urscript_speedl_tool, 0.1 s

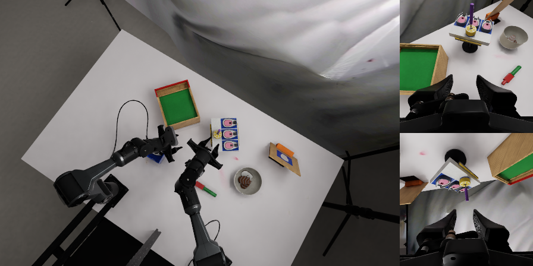R 55 943 139, 47 55 69, -77 -13 63, 36. L -96 1023 157, 60 77 21, 32 1 -95, 50. Camera 1187, 0 98 19, 100 0 0

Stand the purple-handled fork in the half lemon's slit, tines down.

speedl(in_tool([0.002, 0.001, -0.004, 0.00, 0.00, 0.00]), a=5) # right
rq_move(162) # right
speedl(in_tool([0.000, 0.000, 0.000, 0.00, 0.00, 0.00]), a=5) # left
rq_move(124) # left
